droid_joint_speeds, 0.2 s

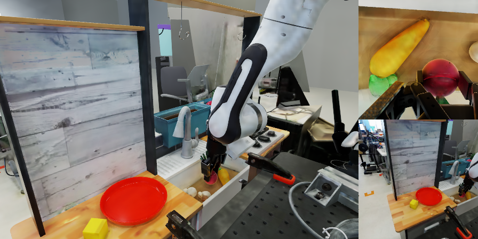R joints -36 69 9 -98 -26 170 -13, 562 -234 -43, 12 2 -99, -10 99 1, 51. Camera 167 304 416, 68 -65 -34, -69 -73 0

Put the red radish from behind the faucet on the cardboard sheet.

[0.00, 0.06, -0.01, 0.05, -0.01, 0.01, 0.00, 0.88]
